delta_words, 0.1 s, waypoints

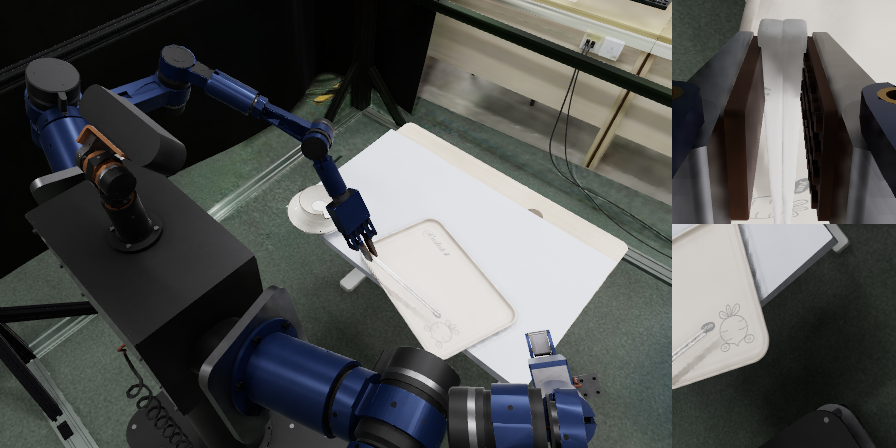R 301 679 272, 35 82 45, 16 42 -89, 75. L 89 1035 752, 42 86 -29, 72 -12 69, 10. Camera 1104, 0 77 64, 100 0 0

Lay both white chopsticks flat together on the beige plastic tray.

R right 0 tipaway 0 L right 33 down 3 near 17 cw 5 tipright 3 close 6
